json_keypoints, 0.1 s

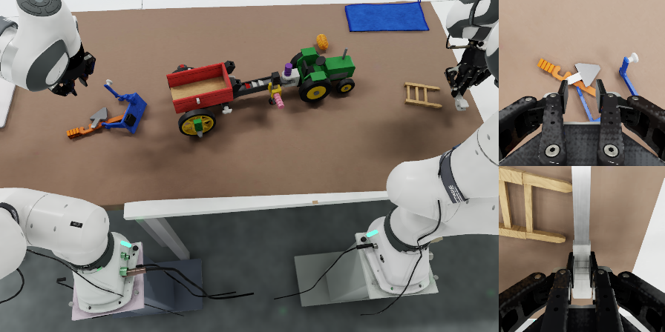R 403 -673 67, -24 -2 -97, -2 -100 2, 18. L 390 444 183, 23 26 -94, 77 -63 1, 35. Camera -235 17 914, 44 -3 -90, -6 -100 0
{"right": {"points": [432.6, -670.9, 183.7, 403.6, -654.0, 66.9, 403.0, -692.4, 67.9]}, "left": {"points": [362.5, 413.1, 296.2, 411.0, 426.5, 183.8, 368.4, 461.4, 183.1]}}

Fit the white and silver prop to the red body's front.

{"right": {"points": [429.1, -636.5, 245.1, 404.6, -634.9, 127.2, 402.6, -654.7, 129.1]}, "left": {"points": [362.3, 413.1, 296.2, 411.0, 426.5, 183.9, 367.9, 461.6, 183.1]}}
